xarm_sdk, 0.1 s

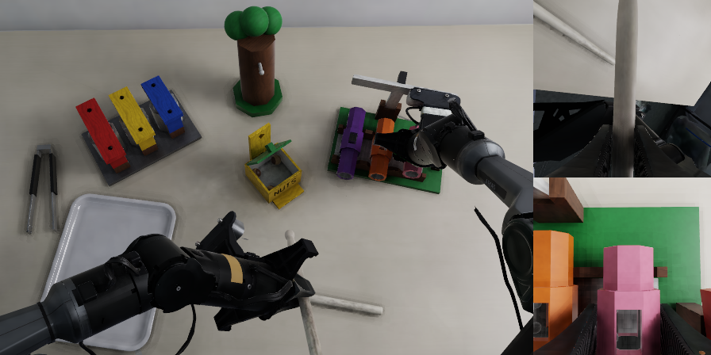R 416 -273 53, 39 -10 -92, -24 -97 0, 38. L 128 -40 206, 5 -66 -75, 44 -66 61, 14. Camera -2 1 856, 41 0 -91, 0 -100 0
right.set_servo_cartesian([415.6, -273.1, 53.4, 179.9, -23.5, -13.8])
right.set_gripper_position(339)
left.set_servo_cartesian([128.2, -40.4, 206.1, 140.9, 14.7, 22.0])
left.set_gripper_position(121)

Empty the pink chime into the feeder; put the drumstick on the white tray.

right.set_servo_cartesian([415.1, -273.2, 45.1, 179.9, -23.5, -13.8])
right.set_gripper_position(240)
left.set_servo_cartesian([128.2, -40.5, 206.1, 140.9, 14.8, 22.1])
left.set_gripper_position(0)
